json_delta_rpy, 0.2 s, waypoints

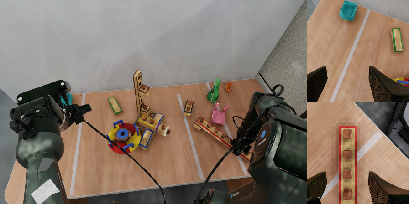R 191 -305 56, -9 -8 -99, -70 71 1, 57. L 265 268 199, 48 21 -85, 40 -92 0, 58. Camera -31 33 657, 59 -6 -80, -10 -100 0

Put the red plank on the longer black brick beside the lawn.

{"right": {"position": {"x": -1.1, "y": -1.9, "z": -15.9}, "rotation": {"roll": -0.1, "pitch": -0.2, "yaw": 0.0}, "grip": 0.58}, "left": {"grip": 0.60}}
